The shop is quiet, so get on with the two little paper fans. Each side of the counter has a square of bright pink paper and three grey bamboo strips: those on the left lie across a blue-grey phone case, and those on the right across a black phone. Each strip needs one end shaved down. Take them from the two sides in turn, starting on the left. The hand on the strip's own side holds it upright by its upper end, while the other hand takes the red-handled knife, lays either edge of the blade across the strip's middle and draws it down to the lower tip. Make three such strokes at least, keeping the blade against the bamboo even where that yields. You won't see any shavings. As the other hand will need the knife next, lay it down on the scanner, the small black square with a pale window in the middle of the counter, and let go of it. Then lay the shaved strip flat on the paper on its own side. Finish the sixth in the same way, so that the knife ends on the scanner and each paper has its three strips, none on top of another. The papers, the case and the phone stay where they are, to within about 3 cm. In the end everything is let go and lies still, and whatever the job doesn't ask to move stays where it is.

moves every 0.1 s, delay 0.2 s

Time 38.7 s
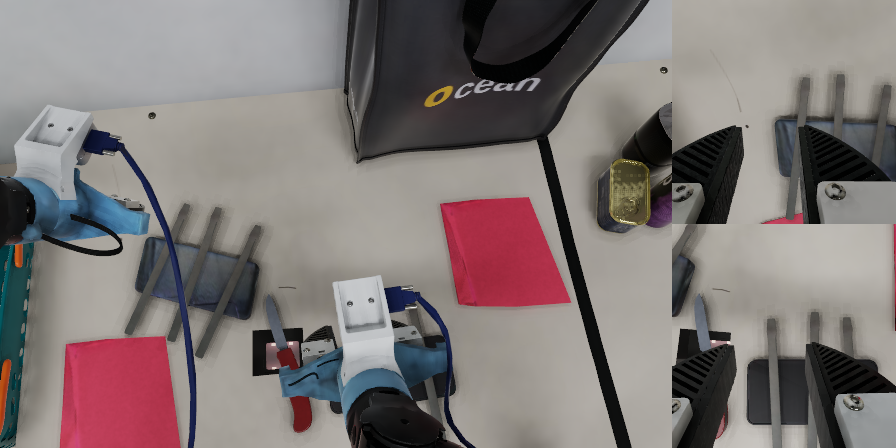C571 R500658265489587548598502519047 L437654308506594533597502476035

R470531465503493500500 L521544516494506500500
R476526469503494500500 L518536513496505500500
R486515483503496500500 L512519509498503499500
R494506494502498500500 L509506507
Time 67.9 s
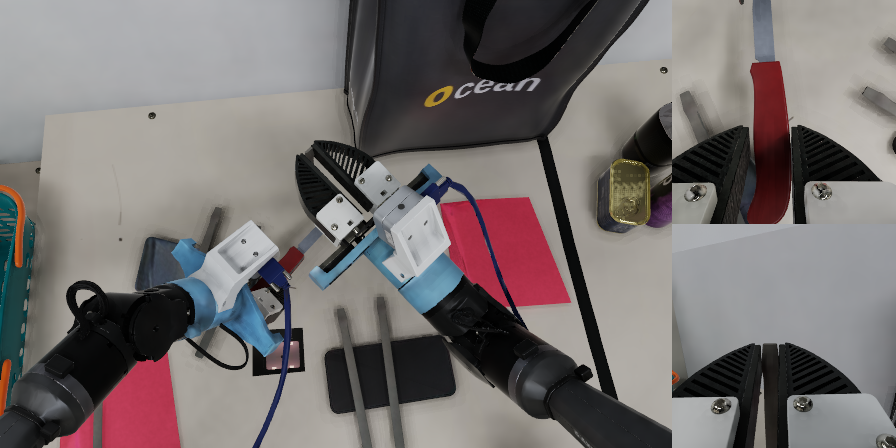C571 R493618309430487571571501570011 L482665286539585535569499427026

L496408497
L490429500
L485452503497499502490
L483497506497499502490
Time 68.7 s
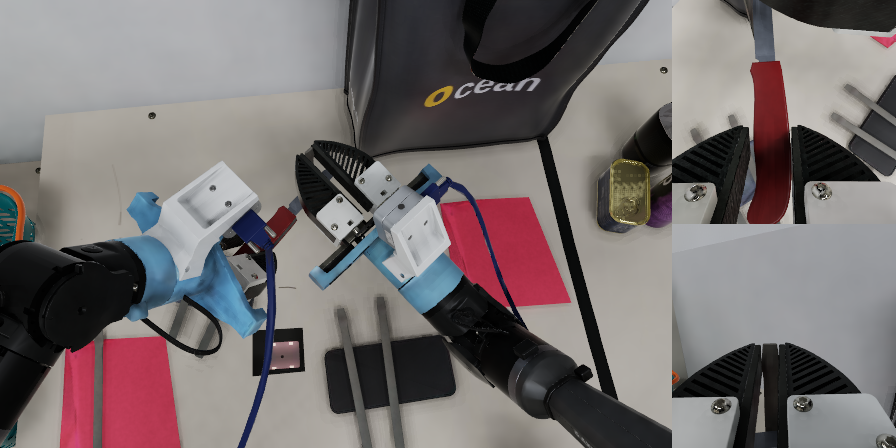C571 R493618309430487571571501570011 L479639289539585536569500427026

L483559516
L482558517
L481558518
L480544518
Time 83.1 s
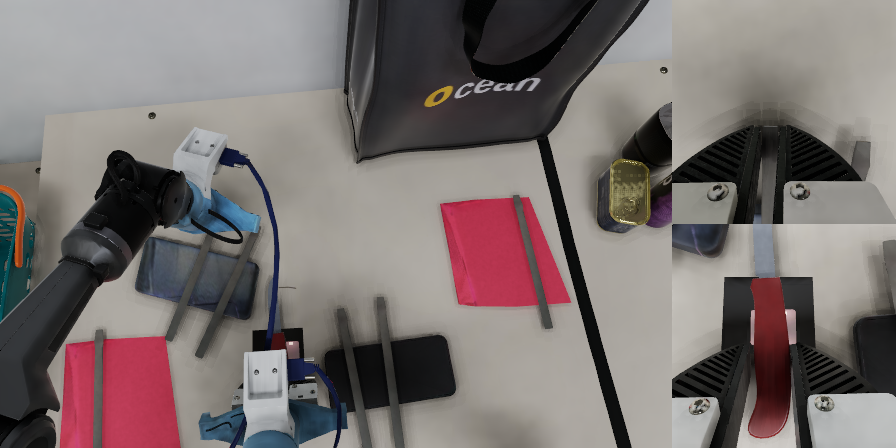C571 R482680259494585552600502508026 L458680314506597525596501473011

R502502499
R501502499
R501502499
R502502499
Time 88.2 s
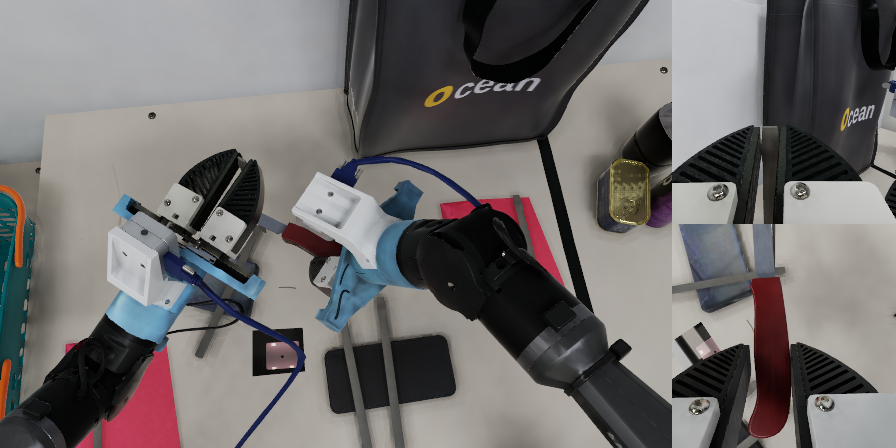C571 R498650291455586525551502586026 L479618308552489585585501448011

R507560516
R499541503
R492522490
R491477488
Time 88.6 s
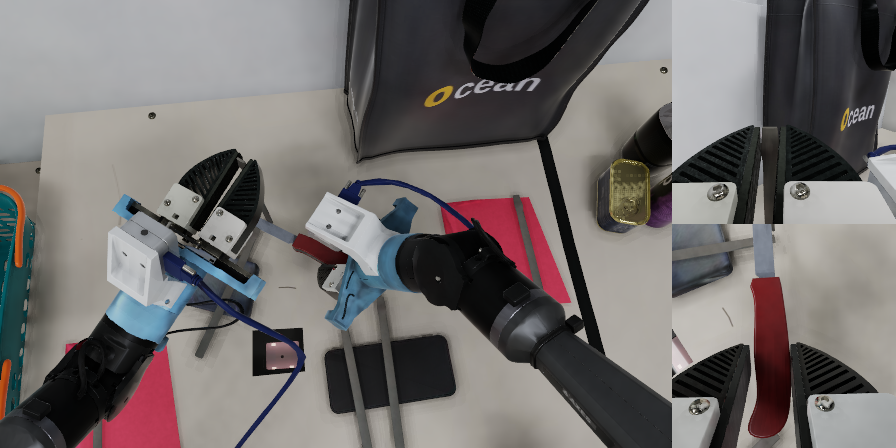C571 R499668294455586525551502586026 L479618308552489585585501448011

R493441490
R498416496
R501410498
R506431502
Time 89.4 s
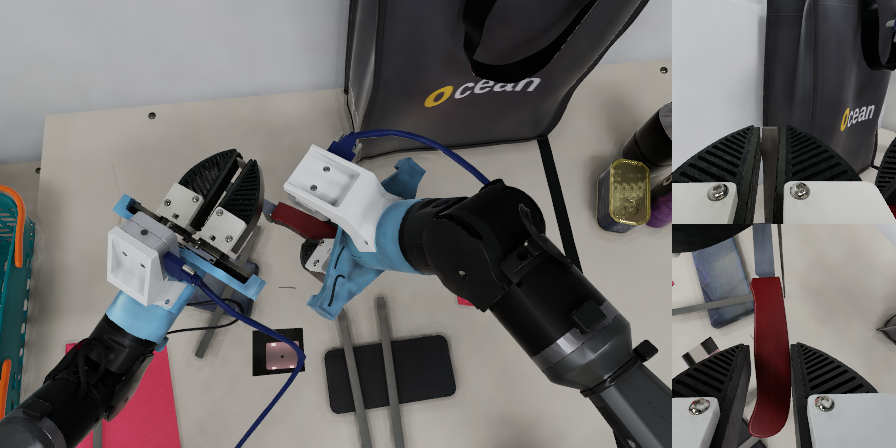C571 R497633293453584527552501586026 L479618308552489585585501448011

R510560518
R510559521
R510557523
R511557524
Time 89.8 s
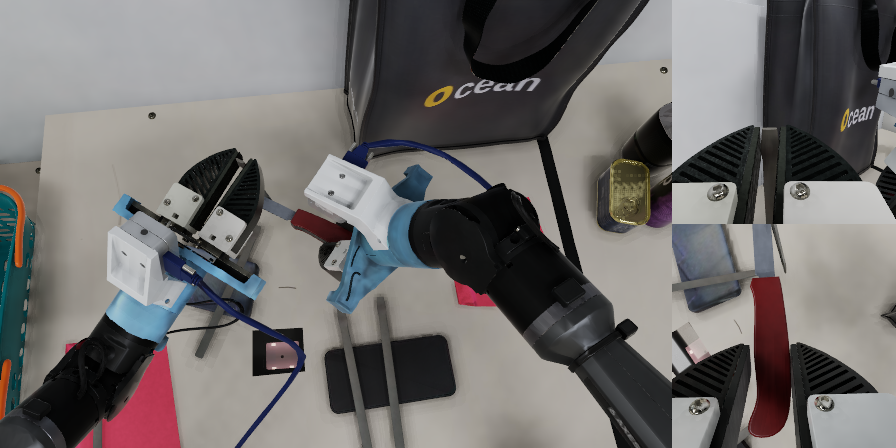C571 R501652297455586524551502586026 L479618308552488585585501448011

R512557525
R514543525
R515529525
R513509522
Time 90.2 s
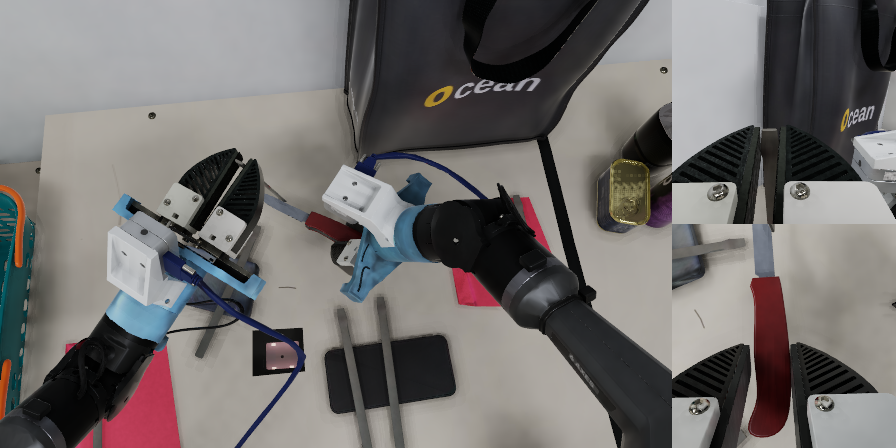C571 R504667303454586524551503586026 L479618308552488585585501448011

R511496519
R502464506
R495439490
R491421479
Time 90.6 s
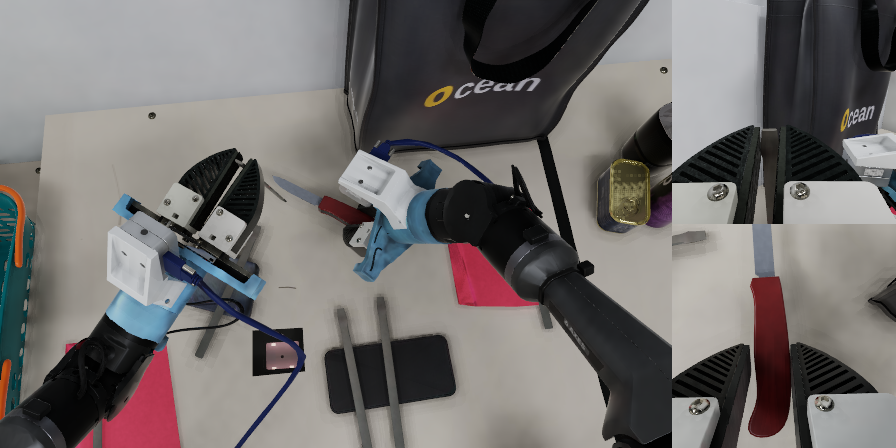C571 R507665310454584527552501585026 L479618308552488585585501448011

R488414473
R486434472
R487456472
R493501481
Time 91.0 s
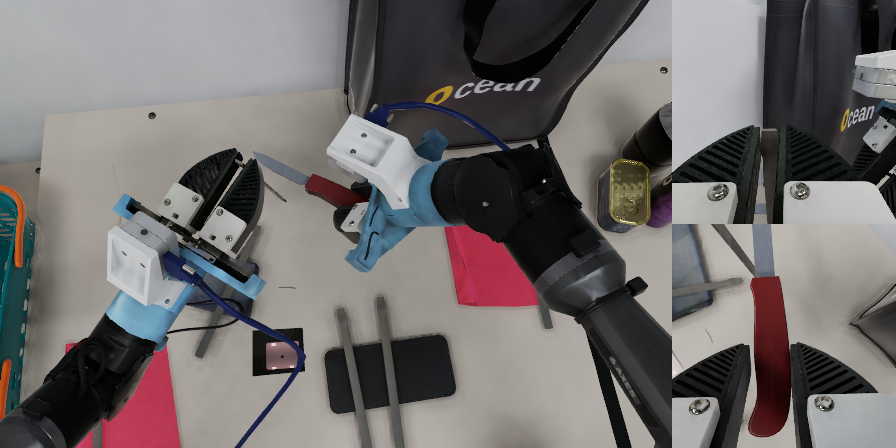C571 R503637303453584528552501585026 L479618308552488585585501448011

R498533491
R501553498
R501560500
R498561500
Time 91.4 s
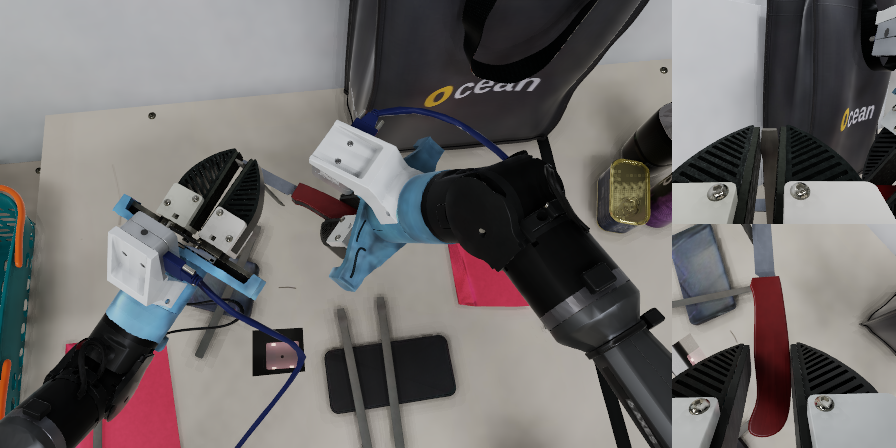C571 R501643298455585527553501585026 L479618308552489585585501448012

R497562500
R497563499
R497562498
R504541509
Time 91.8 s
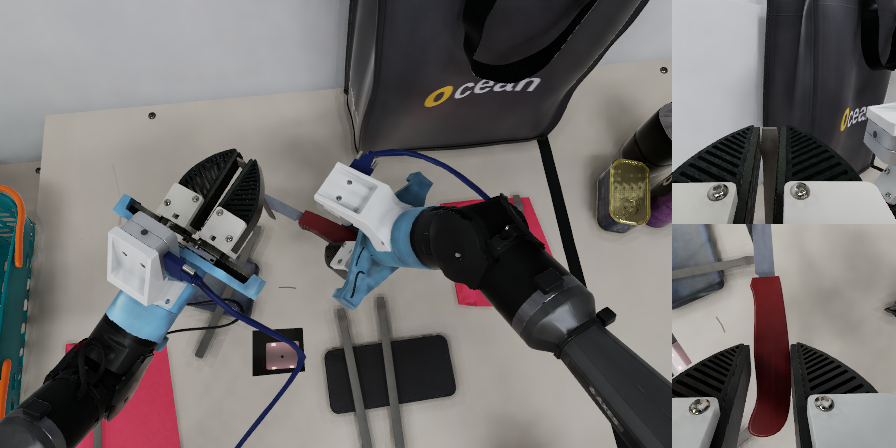C571 R501662297455585526552502585026 L479618308552489585585501448011

R510521520
R508476516
R504440509
R498418496
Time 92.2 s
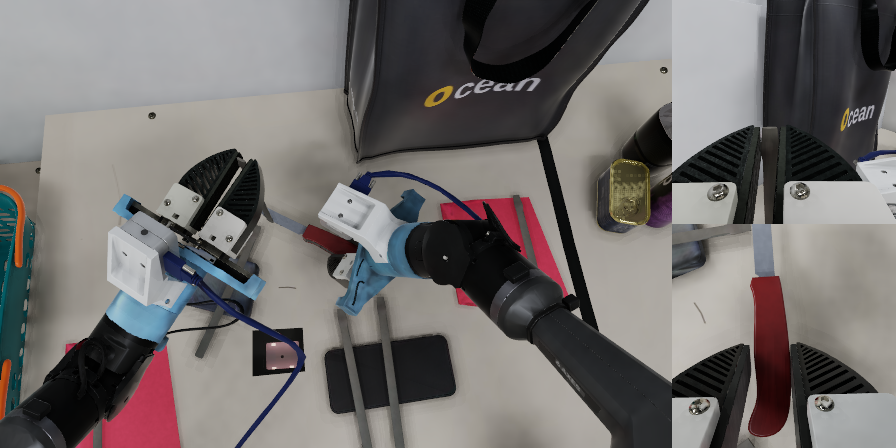C571 R502667301454585526551502586026 L479618308552489585585501448011

R497411490
R494432483
R493453478
R494498481
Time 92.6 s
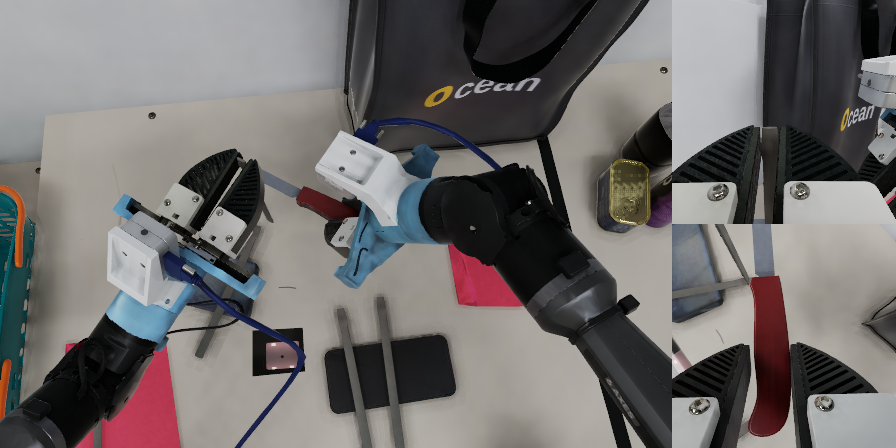C571 R501638301453584528552501585026 L479618308552489585585501448011

R496531486
R497552491
R495559492
R492557492
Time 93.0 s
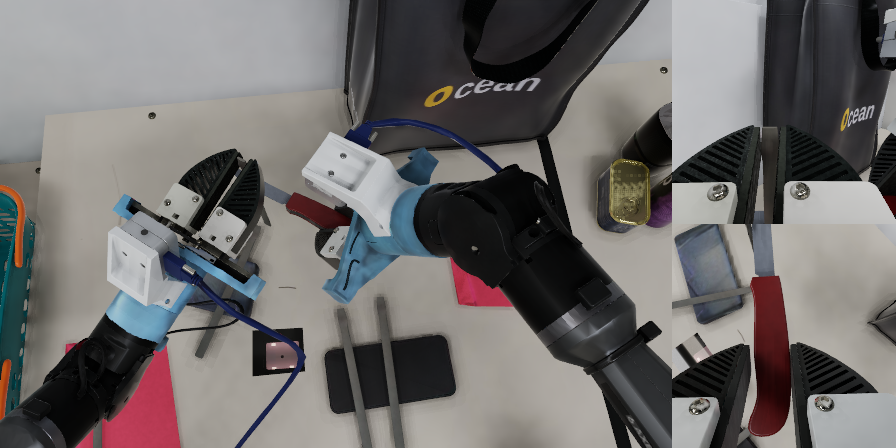C571 R500644295456586526553502585026 L479618308552489585585501448011

R490557491
R489559490
R490559489
R493541493
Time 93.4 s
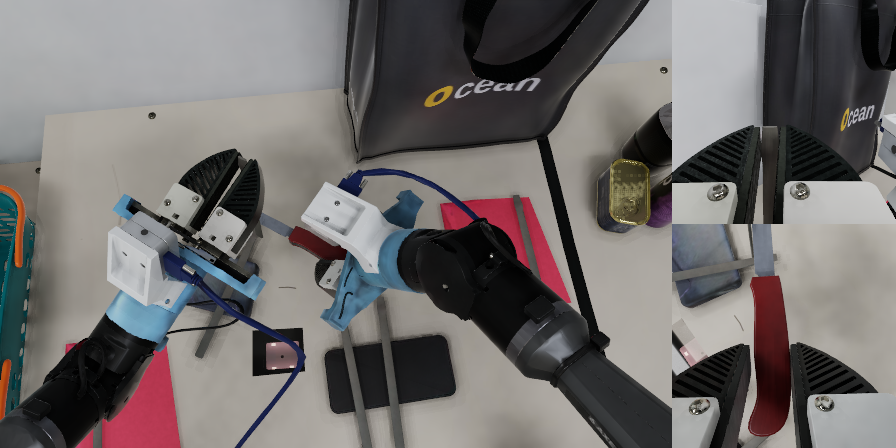C571 R498659291455586526552502585026 L479618308552489585585501448011

R496522498
R498508501
R499504502
R500505501
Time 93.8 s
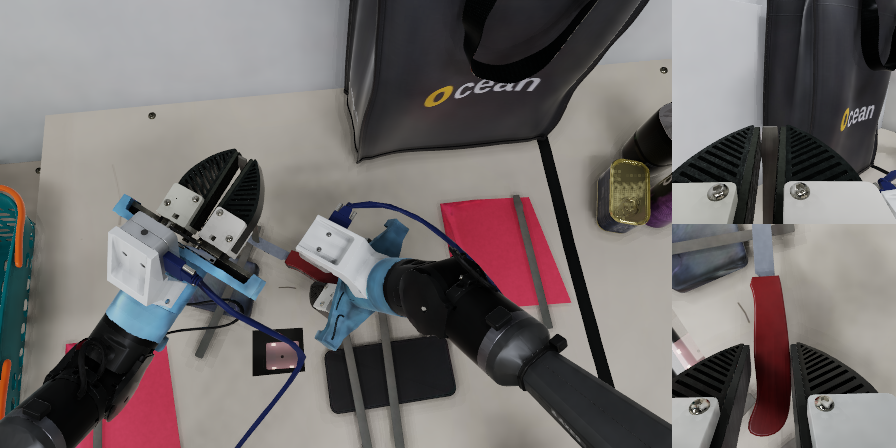C571 R496668289455585526552502586026 L479618308552489585585501448011

R500505501
R500505500
R501505500
R501503500
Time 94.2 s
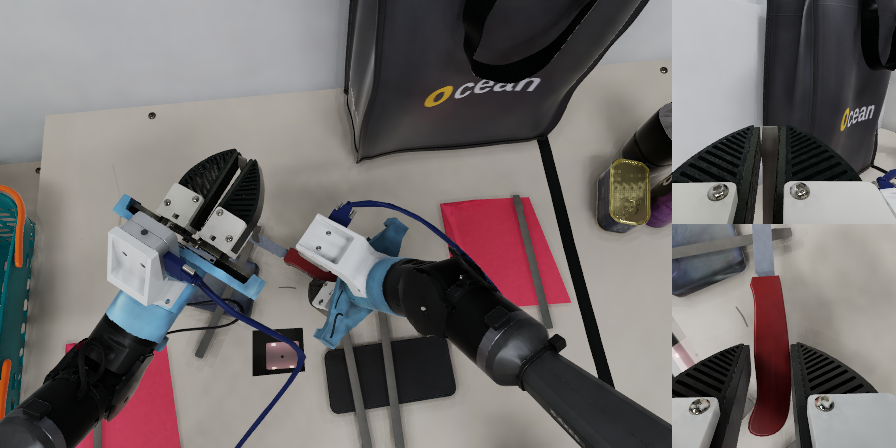C571 R496669289455585526552502585026 L479618308552489585585501448011

hold
hold
hold
R499505488500501501490 L494500499496498501500
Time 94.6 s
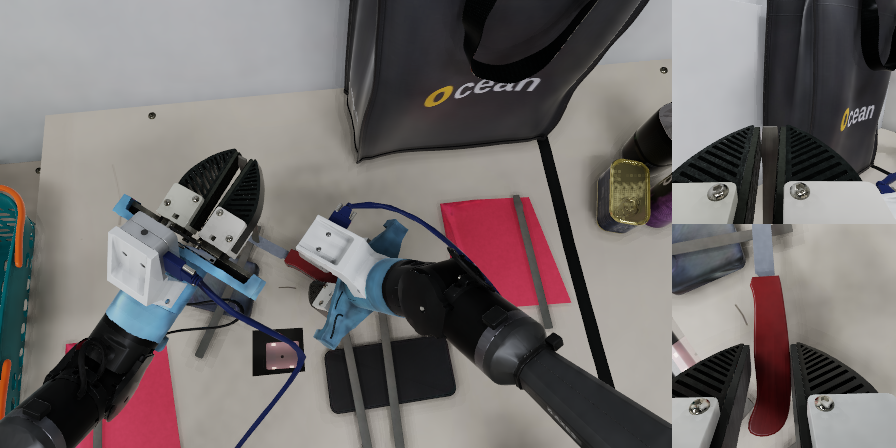C571 R496669289455585526552502585026 L479618308552489585585501448011

R498510476500503501490 L489501497491497503500
R495508474500508501490 L481504495484494505500
R492500480500513501490 L475509493479492507500
R492495488501515501490 L471515490476490508500
R493493491502515501490 L469519488474489508500
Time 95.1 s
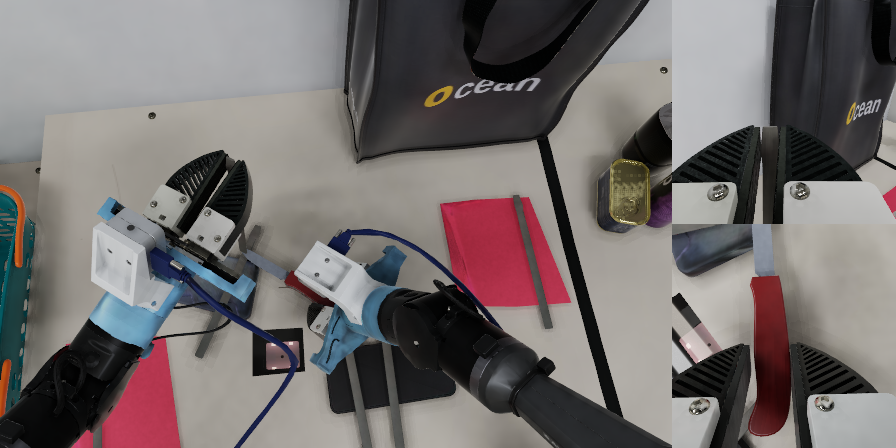C571 R495674281457586527558503581026 L474618306547502588588498453011

R494494491502515501490 L467523485473488508500
R494495491502515501490 L466526483473487507500
R492494489502517501490 L465531480473487507500
R492495487501520501490 L464533479473488507500
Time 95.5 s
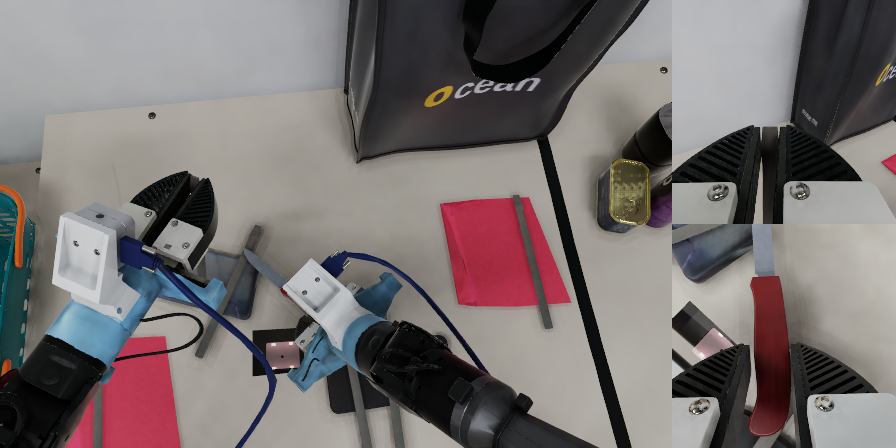C571 R492673277463586535571502570026 L464623301535530589594494465011

R491496482500526500490 L464537477473487506500
R489496480501531500490 L464539475473488505500
R487498476501536499490 L466542473474488505500
R487499475501540499490 L467543473475489505500
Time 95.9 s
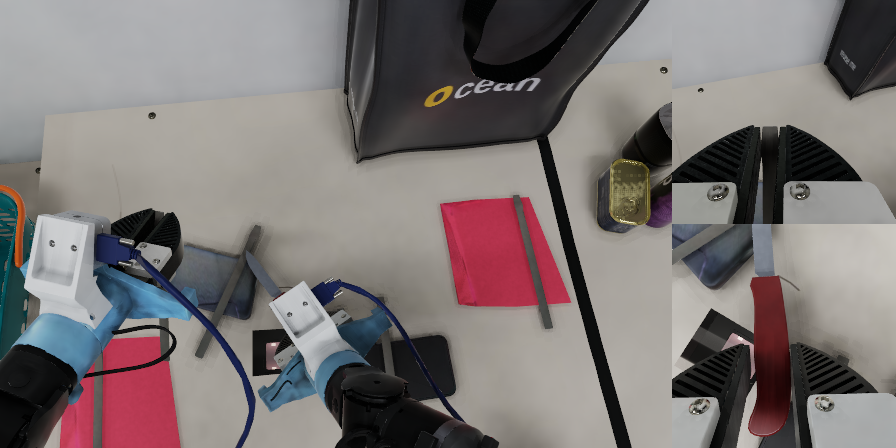C571 R488673270472586543586503551026 L452634294519557580598494481011

R488502477502536499490 L470544473477490503500
R492505479502531498490 L471545474477490503500
R498510487502520498490 L474550473478490503500
R502513494502512498490 L475555471477491503500
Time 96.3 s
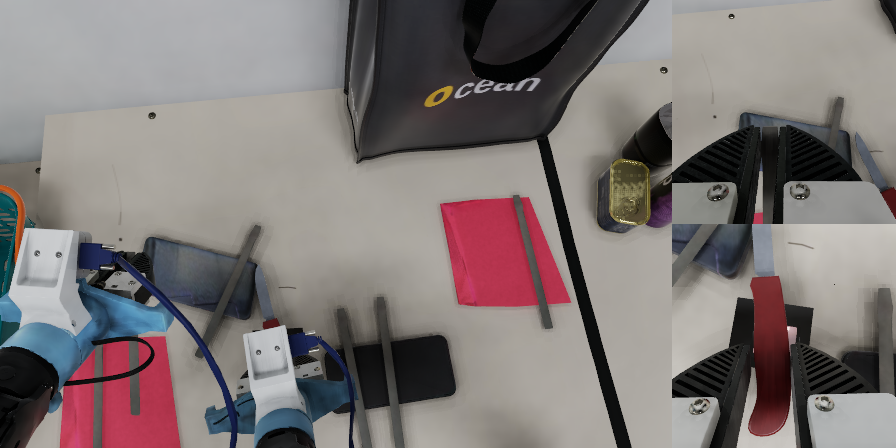C571 R481675260489586550599503515026 L442646286507575566600494495011

R505511500502506498490 L477556471478491503500
R505507504502503499490 L478554472480491503500
R504502506503502499490 L482548476483492502500
R503500506503501499490 L484544479485494502500
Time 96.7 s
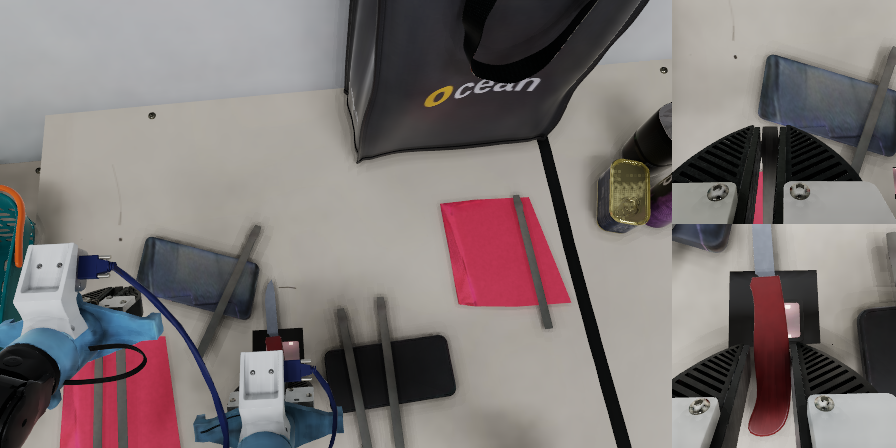C571 R481680257495587550600503506026 L434661279500587549600497506011

R503499505503501498527 L488535484489496502500
R504499505502500498527 L492529487492497501500
R505480506502500498521 L495523491495498501500
R506459507 L496519493496499501500
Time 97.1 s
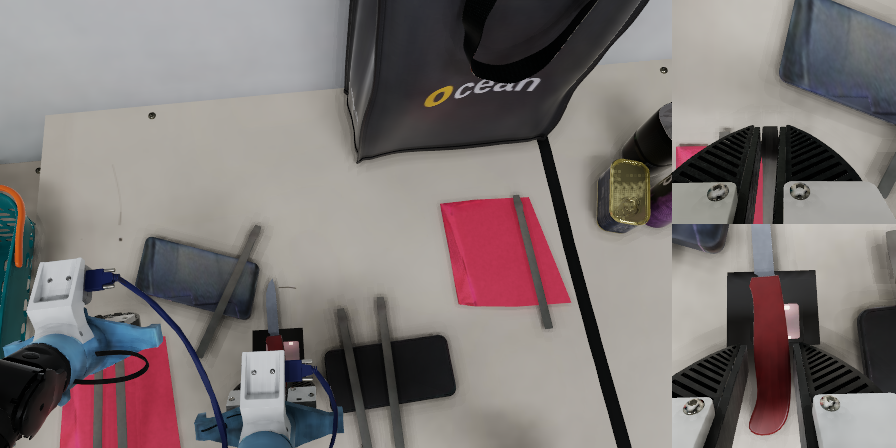C571 R481680258495586550600503506047 L431672274496593538599499512011

R521458515500500499500 L497515494497499501500
R536466523498501499500 L497513494497500501500
R533482520498501498500 L498511494
R522493511 L498509494497500501500
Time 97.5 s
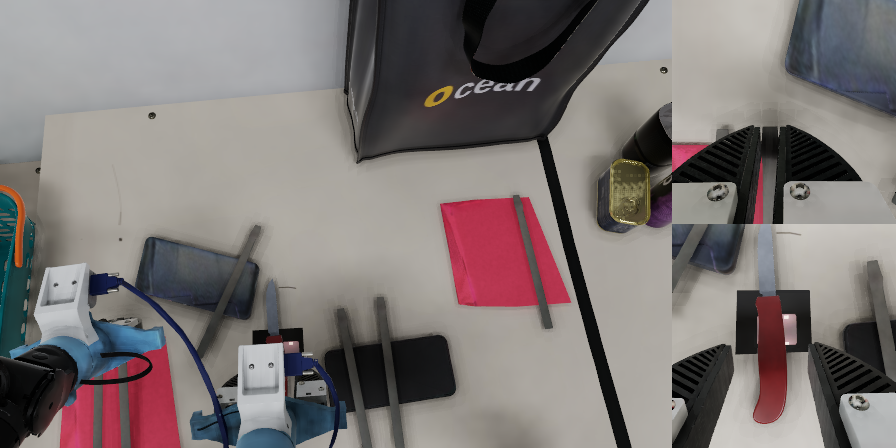C571 R486669262494587550600503507051 L430676274496593537599500513011

R509497503 L498507494497500501500
R504498501 L498507494
R502497501 L498507493497500501500
R502497500 L498507494
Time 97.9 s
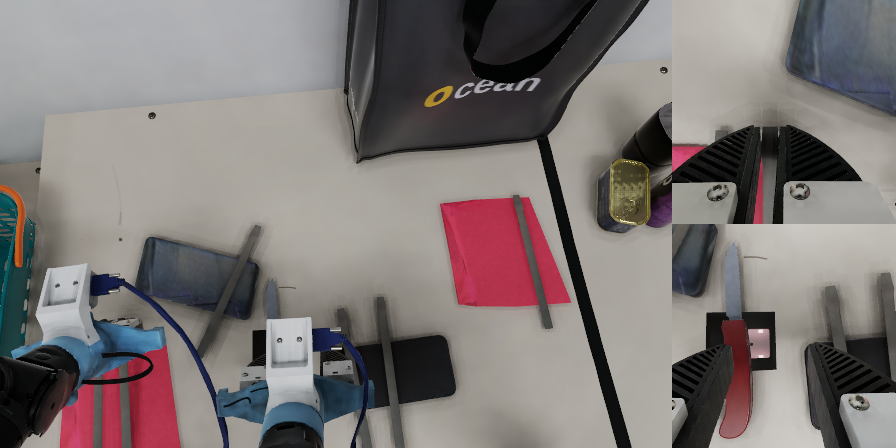C571 R489668264496587549600501507051 L430676273496593537599500512011

R502497500 L499505495
R502498501 L499503496
L500502497
L500501498
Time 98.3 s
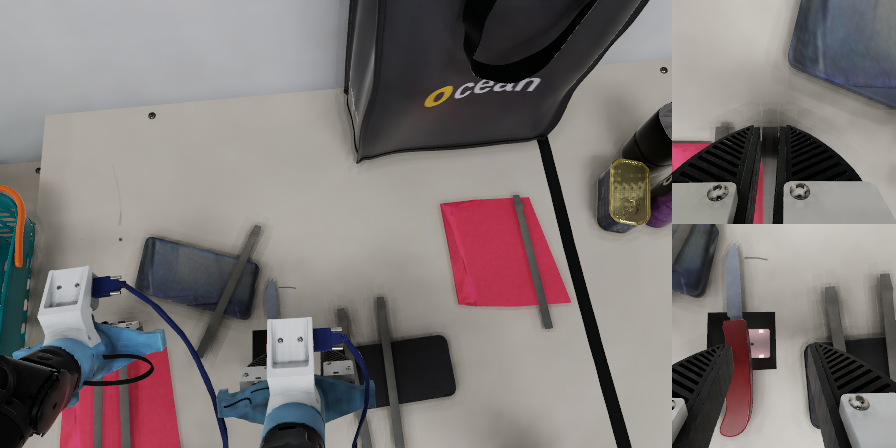C571 R489667264495587549600502507051 L430677273495593535599500513011

hold
hold
hold
hold
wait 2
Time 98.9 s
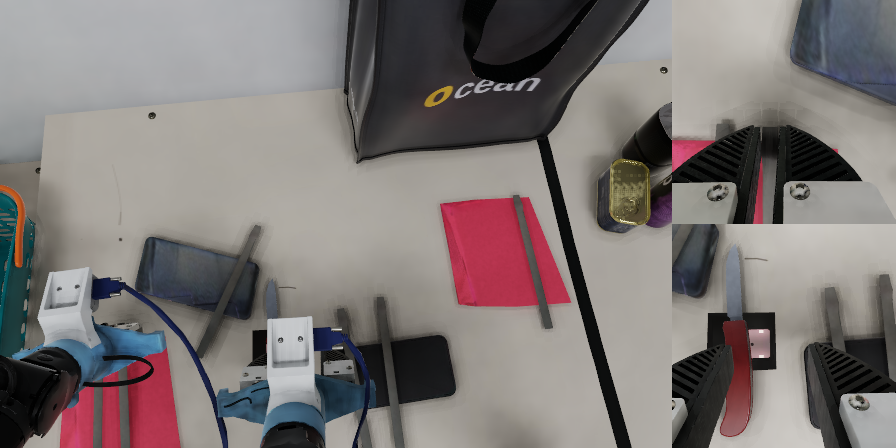C571 R489667264495587549600502507051 L429677272495594535599501513011

hold
R518500510496500499496 L500500500500500500516
R535500520493499499500 L500500500500500500516
R551501531488497499484 L503483500501500500511
R556502536484495500486 L505467499
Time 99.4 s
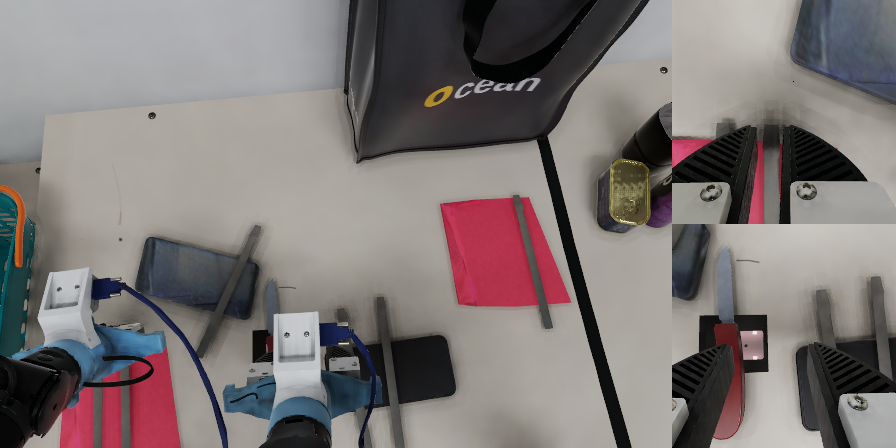C571 R496667267498589546600500505048 L429677272495594534599501513024

R548507532485494501493 L527462493504501499509
R539513527488494501500 L548465488506502499509
R519510516494495502500 L563478482508502499519
R504505508498496502500 L566486481509502499516
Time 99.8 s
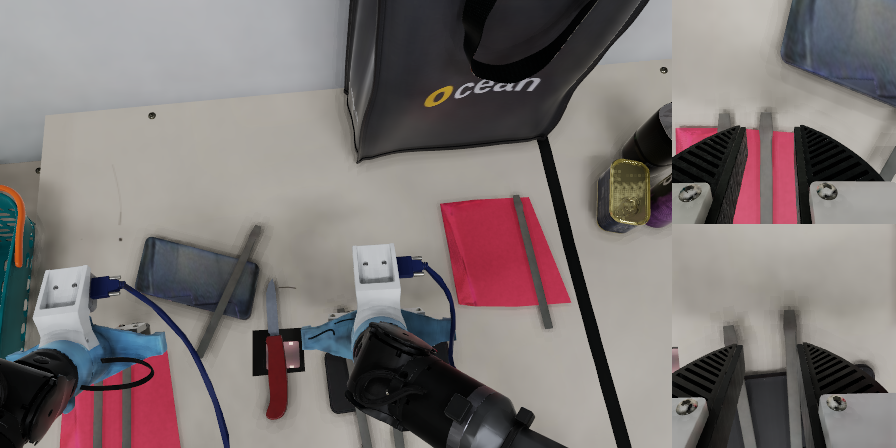C571 R516669278499596529600498508035 L437669269495593536599501511034

R495502504500498503500 L567491482509501499511
R493501503501499503500 L567495481509501499500
R493500503 L565499481508501499500
R494500503 L565501482508501499500
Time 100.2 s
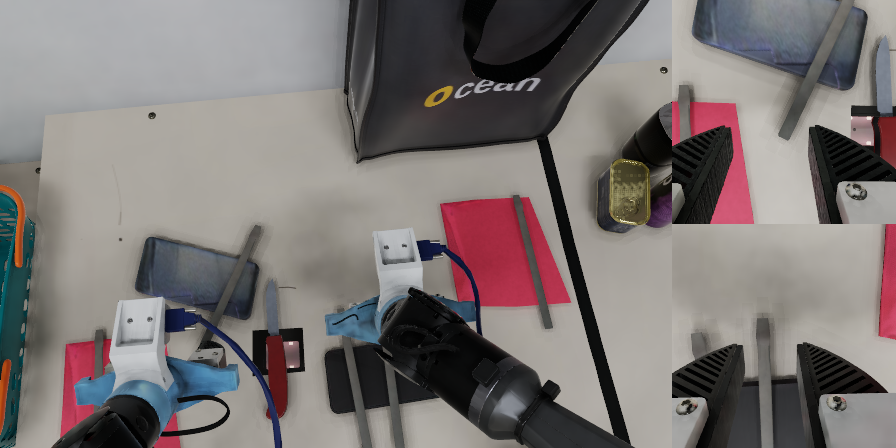C571 R518671279498597526599500510035 L462666262496589545600502506051

R495500502 L556504485507500499500
R497501501 L547506487505500499500
R498501501 L527504493503499499500
L512500497
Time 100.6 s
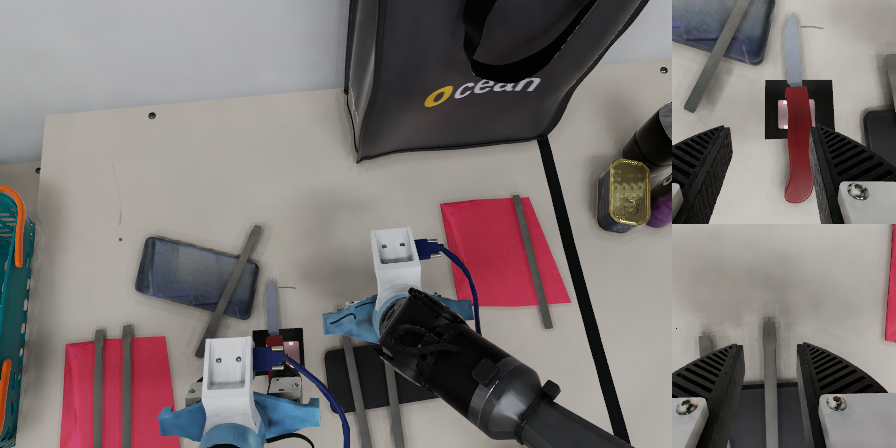C571 R516670280496596527599501511035 L481669258498586551600500504051

L503498500
L501497501
L501497501
L501497501
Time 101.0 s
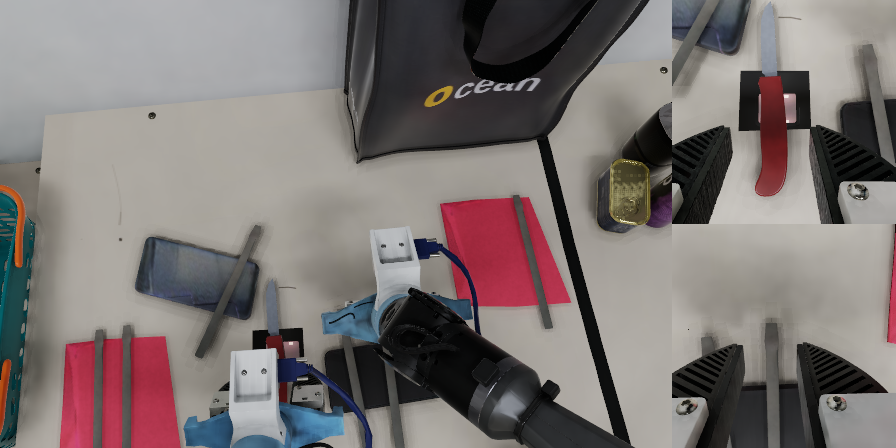C571 R516671280496596527599501511035 L482669257497586552600500506051

L501498501
hold
hold
hold
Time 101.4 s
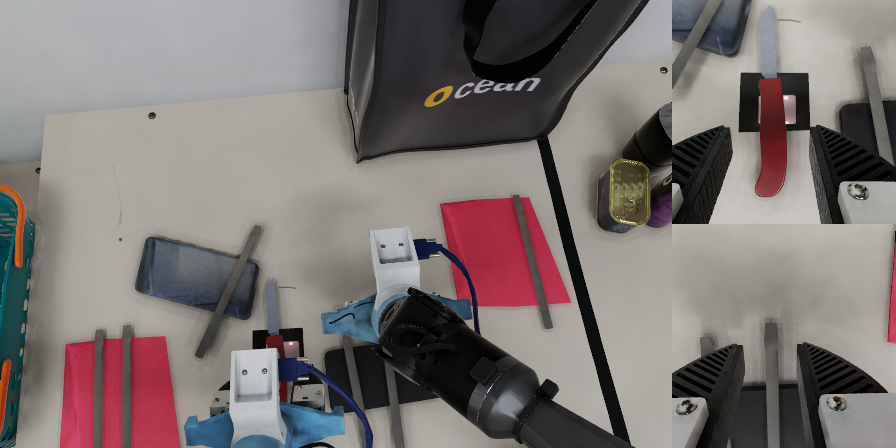C571 R516671280496596527599501511035 L482668257497585552600500505051

hold
R499510505 L499513501
R498520510 L498526503500501500500
R499524509500500500494 L498531502500501500495
R502523505500500499494 L499530500500502500495
R503516503 L499522500
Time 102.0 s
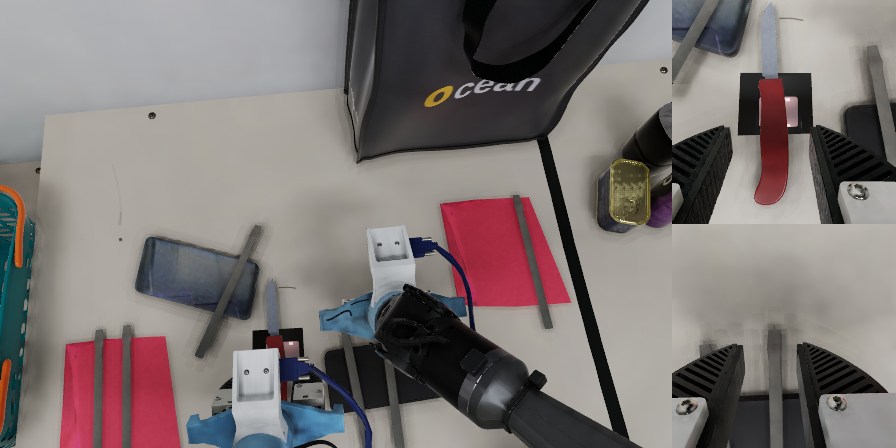C571 R515676282495596526599502511033 L482674258497585553600500504050

R503511502 L498516500
R503507502501500499495 L498510500499500500492
R504504502501500499495 L498507499499500500492
R504502501501500499492 L497505499499500500488
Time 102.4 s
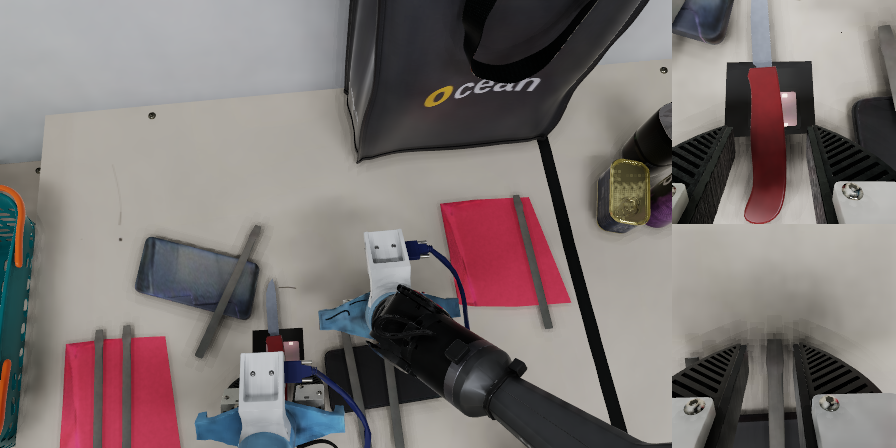C571 R515680282496596526599502510028 L483679258498584554600500503044

R504501501501499499494 L497505499499499500492
R503501501 L497505498
R503501501 L497504498
R503500501 L497503499
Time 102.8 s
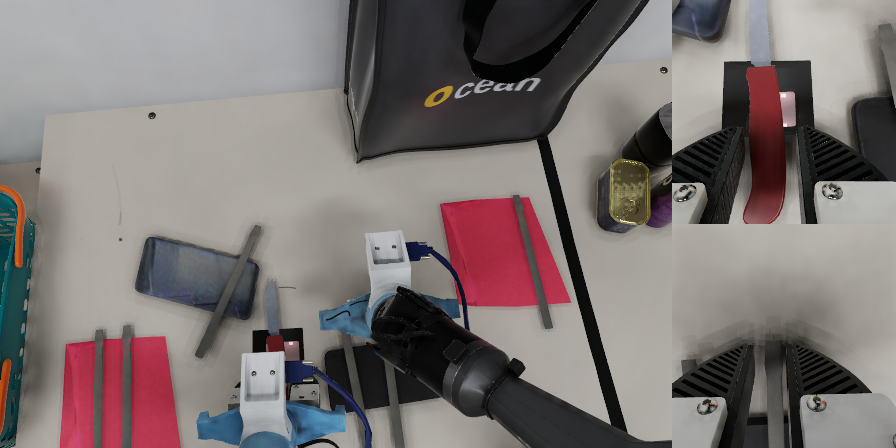C571 R515681282496596526599502510020 L483679258498584554600500504033

R502500501 L498502499
R501500501500500500488 L499502499499500500467
R500499501500500500488 L499501500499500500467
R500500500500500500494 L500500500500500500475
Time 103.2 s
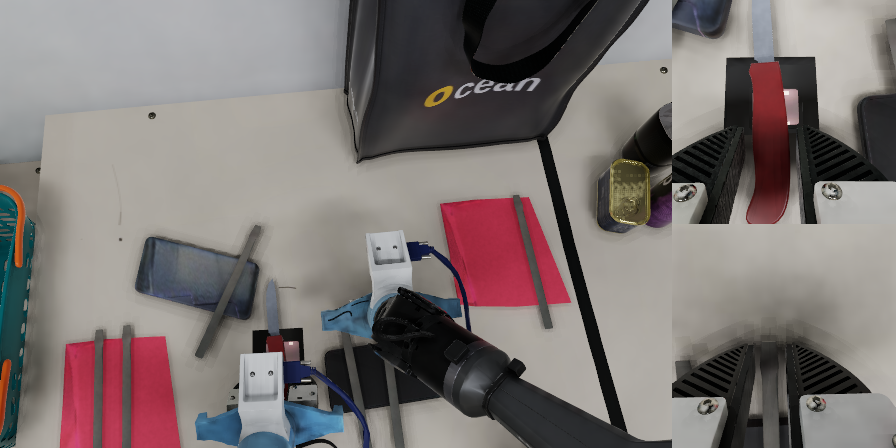C571 R516681282496596527599501510013 L482680258498585553600500504026

L500500500500500500475
L500500500499500500475
hold
hold
hold
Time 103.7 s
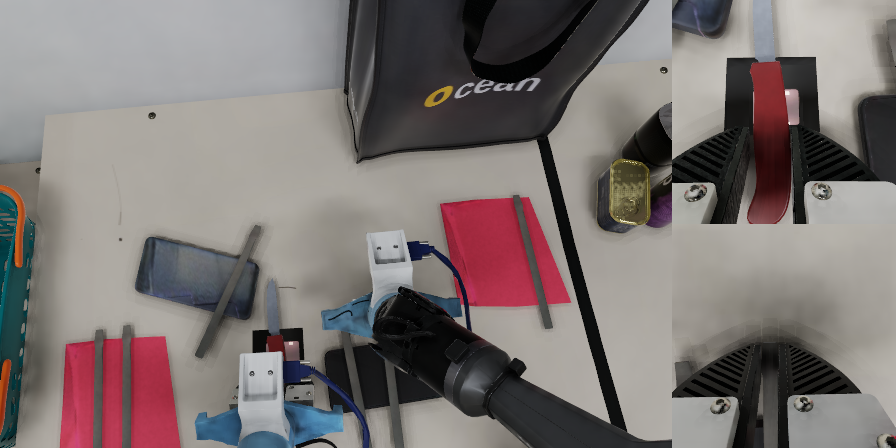C571 R516681282496596527599501510011 L482680258497585553600501504026

hold
hold
R496483503503498503500 L500482500500501499490
R492466507505495506500 L499463500
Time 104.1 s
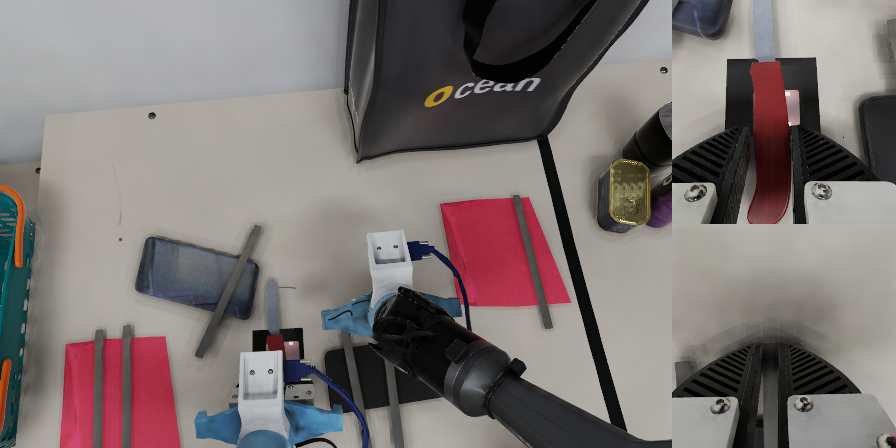C571 R516681282496596527599501510011 L482680258497585553600501504026

R484445515512490512500 L491451507501510500490
R477433521517486517500 L483446514502518500490
R472427525523484520500 L478448517503525501490
R468424529527483522500 L479451515503527501490
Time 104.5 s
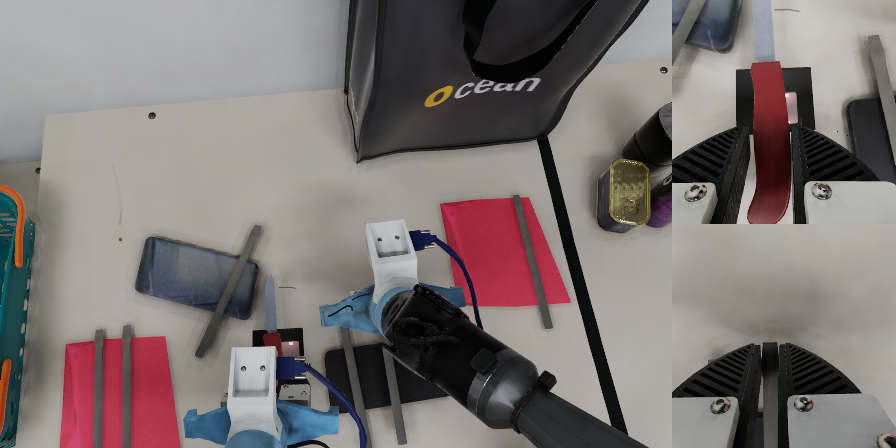C571 R512668286484592535598509520011 L480668259503586551600499496026

R467425529532485522500 L484453511502528501490
R469428528535486521500 L489452508502528501490
R473436526536488520500 L495446508503529500490
R477441526537489519500 L496443508503529500490
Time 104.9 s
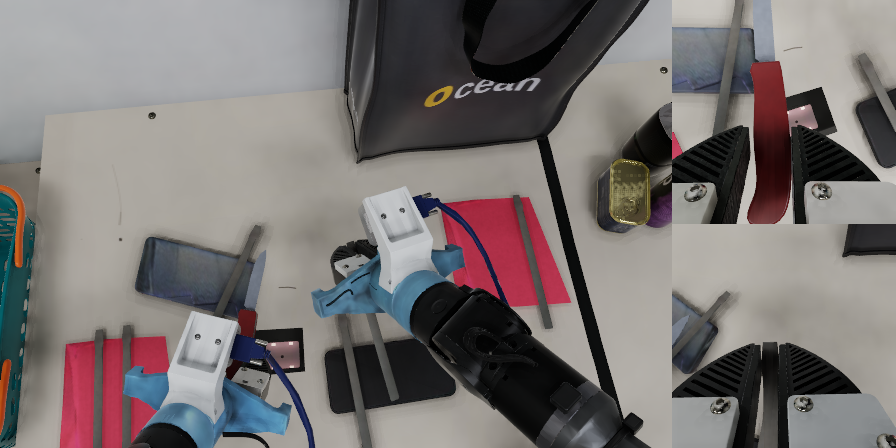C571 R501643296453566559587522545011 L472652264518587547594500465026

R481445525537489519500 L503444513503530500490
R485446523538488519500 L510446517503531500490
R487454519538490517500 L524460526503525500490
R489463515538492515500 L535476533501519500490
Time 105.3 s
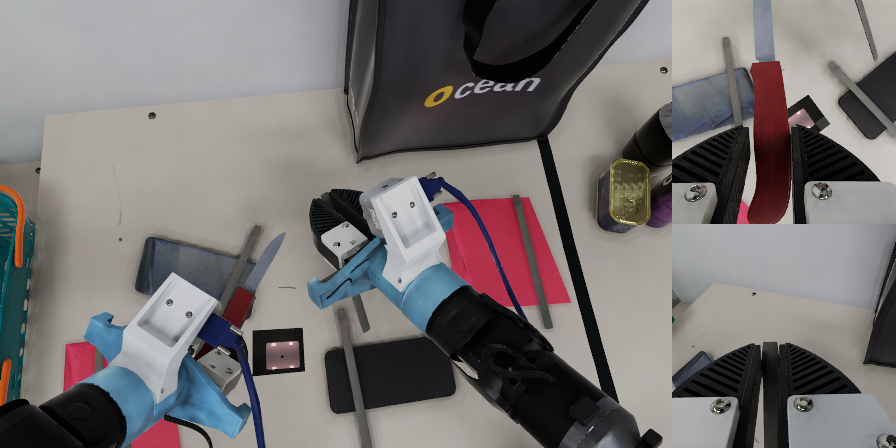C571 R495626305435527571576517563011 L473635270533586540578500437026

R494473512534497512500 L537490533500510500490
R498479510529500511500 L534496531500505500490
R501485507519501508500 L522497518
R503489504510502505500 L512496507
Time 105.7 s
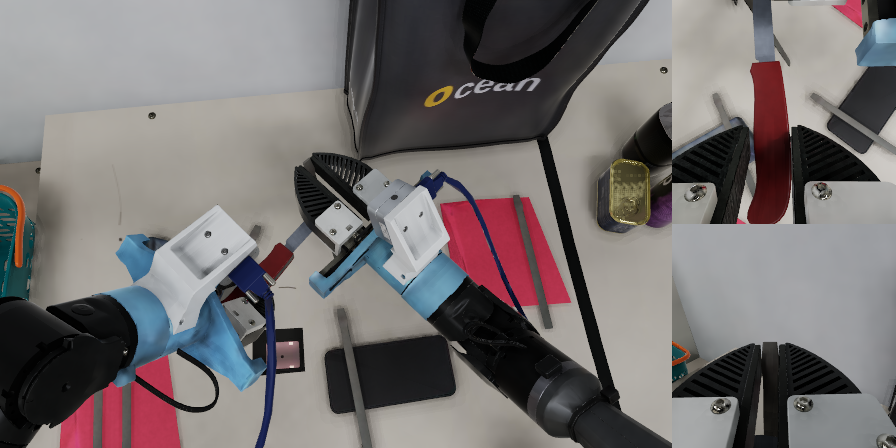C571 R492620308429496570570504571011 L482632280537586536570499429026

R504493503504502503500 L505495501
R504495503502502501500 L503495500
R503497502 L503495500
R503497502 L502496500
